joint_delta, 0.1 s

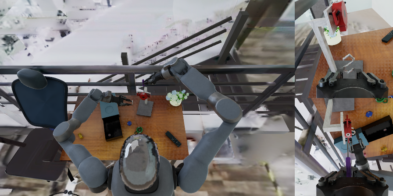R joints 67 56 -92 75 -90 29 51, 594 -4 415, 19 70 -68, -96 27 2, 13. L joints -12 -44 51 -63 -45 -8 65, 590 108 152, 8 -84 -54, -98 3 -20, 27. Camera -94 -32 1268, 55 1 -84, -1 -100 -1

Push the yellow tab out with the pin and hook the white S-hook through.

R500500500500500500500487 L496476498545480515527473
